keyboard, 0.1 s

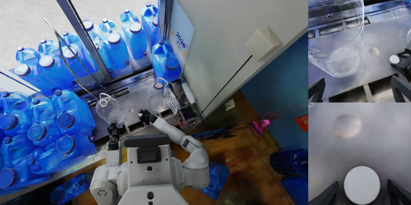R -139 1503 425, -60 68 42, 57 0 82, 64. L -303 1236 269, -8 61 79, 100 1 9, 89. Camera 1518, -1 94 35, 100 1 0

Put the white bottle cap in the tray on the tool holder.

R> s1 x30 L> x1
